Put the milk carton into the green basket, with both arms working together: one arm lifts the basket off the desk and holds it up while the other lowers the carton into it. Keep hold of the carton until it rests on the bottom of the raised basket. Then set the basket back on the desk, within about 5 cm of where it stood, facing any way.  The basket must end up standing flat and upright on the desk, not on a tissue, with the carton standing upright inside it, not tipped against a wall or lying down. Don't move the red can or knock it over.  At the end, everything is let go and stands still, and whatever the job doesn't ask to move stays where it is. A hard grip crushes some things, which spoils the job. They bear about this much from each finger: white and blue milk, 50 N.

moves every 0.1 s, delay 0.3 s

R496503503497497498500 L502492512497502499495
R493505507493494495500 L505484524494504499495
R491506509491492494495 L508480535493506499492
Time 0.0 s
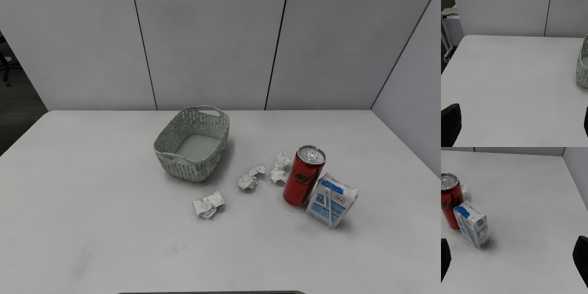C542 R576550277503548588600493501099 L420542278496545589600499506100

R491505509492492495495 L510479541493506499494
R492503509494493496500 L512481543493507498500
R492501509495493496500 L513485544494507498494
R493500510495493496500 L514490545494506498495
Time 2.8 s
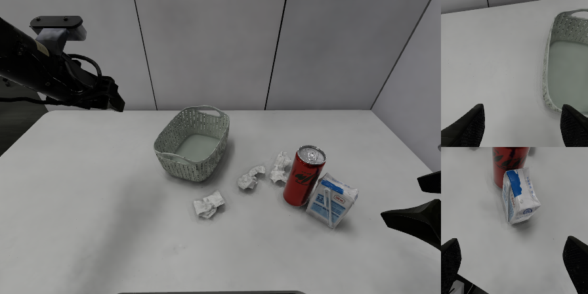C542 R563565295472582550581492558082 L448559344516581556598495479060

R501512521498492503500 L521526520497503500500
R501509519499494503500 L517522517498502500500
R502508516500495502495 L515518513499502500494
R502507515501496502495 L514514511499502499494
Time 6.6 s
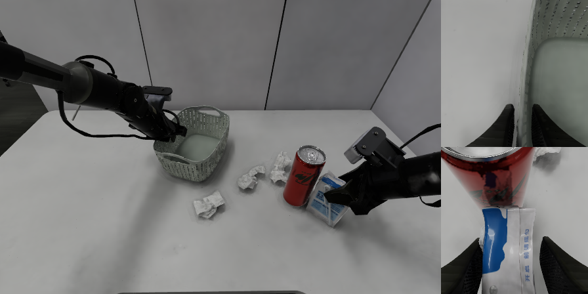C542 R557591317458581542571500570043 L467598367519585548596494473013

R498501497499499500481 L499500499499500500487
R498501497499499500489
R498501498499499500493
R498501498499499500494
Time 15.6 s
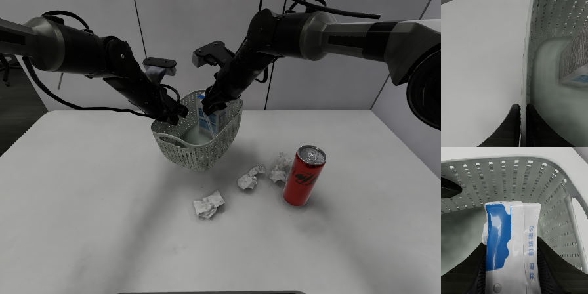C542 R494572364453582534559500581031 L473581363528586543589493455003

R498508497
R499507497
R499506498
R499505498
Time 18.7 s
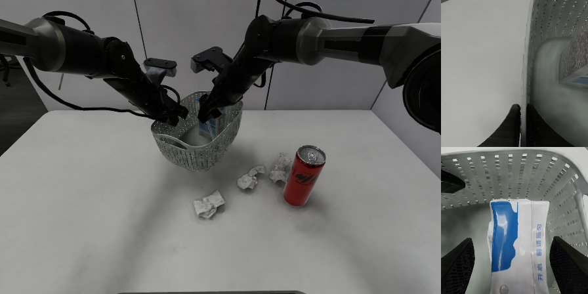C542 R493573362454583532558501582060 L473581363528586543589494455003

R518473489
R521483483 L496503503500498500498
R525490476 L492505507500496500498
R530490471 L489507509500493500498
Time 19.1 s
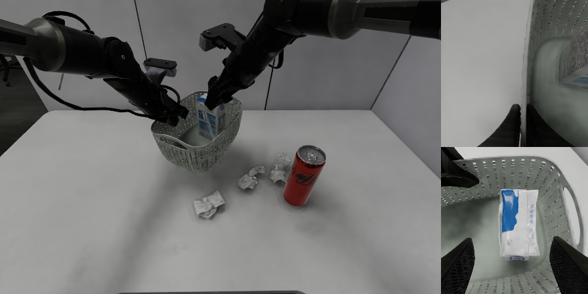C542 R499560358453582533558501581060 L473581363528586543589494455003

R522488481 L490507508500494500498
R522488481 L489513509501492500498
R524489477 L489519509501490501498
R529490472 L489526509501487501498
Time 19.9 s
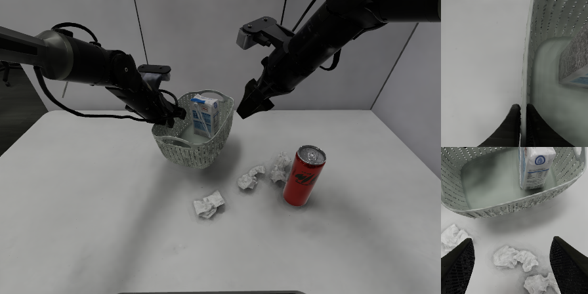C542 R516556340454583531557501582060 L468587367521586547596493472003

R510493492 L499524499
R503495498 L500521499
R501497500 L500514501
R501497500 L500510500
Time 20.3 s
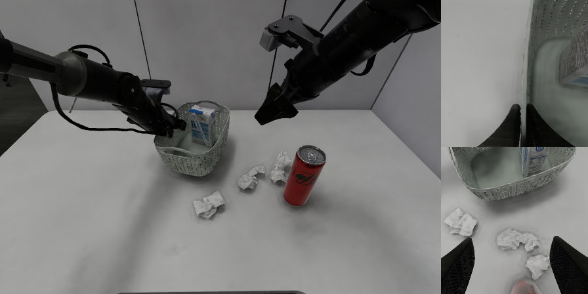C542 R522555334454583532558501582060 L467595367519586547596493473003

R501497500 L500506499500501501530
R501497500 L500505499500501501530
L499506498499501502520
L498509494498501502500
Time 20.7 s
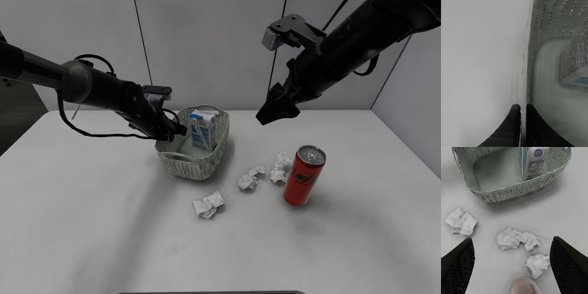C542 R522554334453582532558501582060 L467597368520585548596493474011

L498510493497501502500
L498510494498502503500
L498509494498502502500
L497498489498501502500
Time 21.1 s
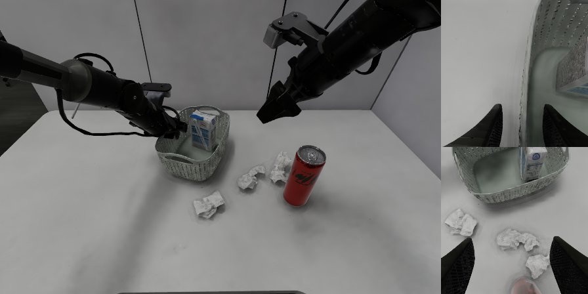C542 R522554334453582532558501582060 L467596369520584550596492474031

L495486485
L493472480
L492463478
L492465479
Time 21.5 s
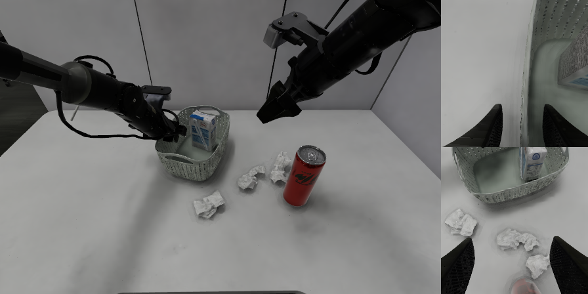C542 R522554334453582532558501582060 L466597366519585548596493473031

L491468477
L490472475
L491476476
L492480480
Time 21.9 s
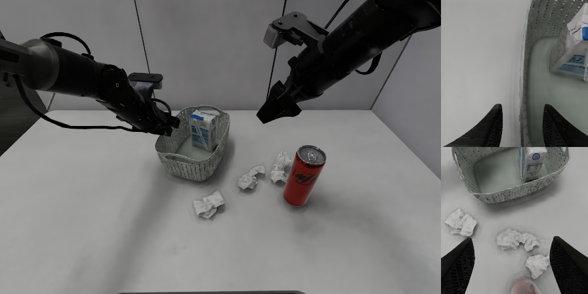C542 R522554334453582532558501582060 L464585360519585549596493473031

L493485482
L494490484
L494493485
L495495487
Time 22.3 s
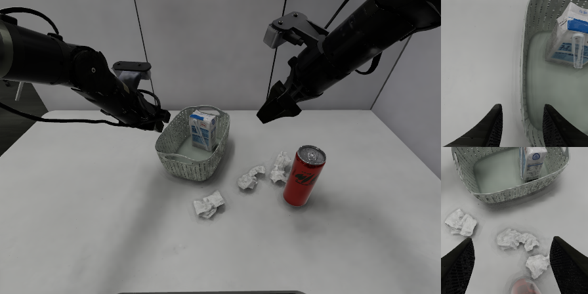C542 R522554334453582532558501582060 L462577353519585549596493473031

L496496489
L496496490
L497496490
L496496490
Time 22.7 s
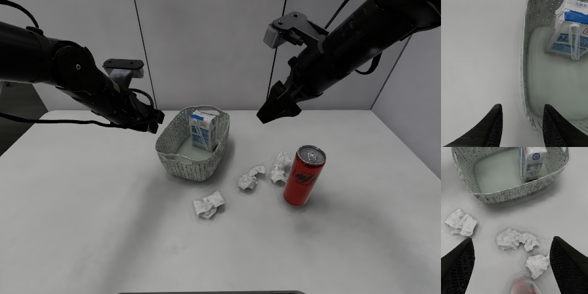C542 R522554334453582532558501582060 L460575349519585549596494473031

L497497493
L498498495
L499499497
L499499497
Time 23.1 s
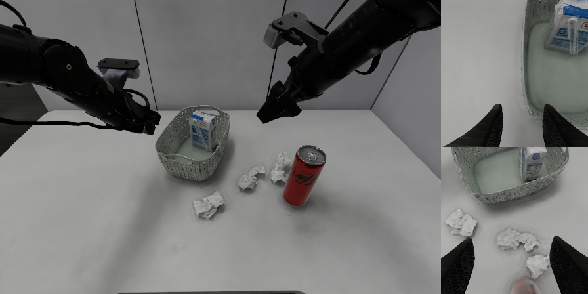C542 R522554334453582532558501582060 L459574347519585549596494473031

L499499498
L499499498
L499499498
hold
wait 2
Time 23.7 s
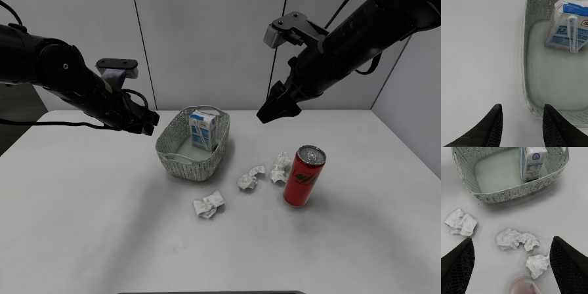C542 R522554334453582532558501582060 L459574346519585549596494473031

hold
hold
hold
hold
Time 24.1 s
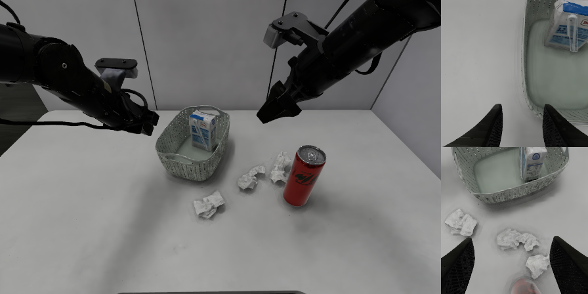C542 R522554334453582532558501582060 L459574346519585549596494473031

hold
hold
hold
hold
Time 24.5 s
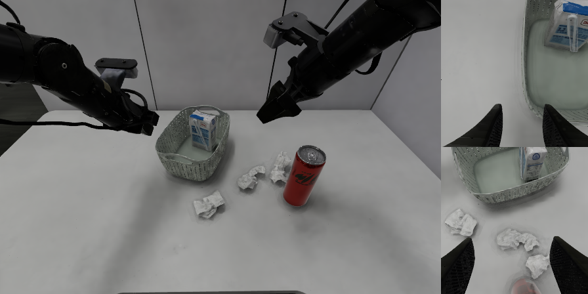C542 R522554334453582532558501582060 L459574346519585549596494473031

hold
hold
hold
hold
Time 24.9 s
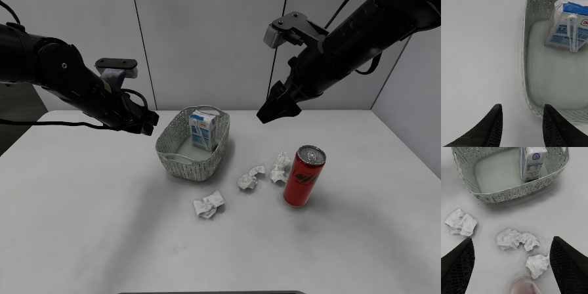C542 R522554334453582532558501582060 L459574346519585549596494473031

done
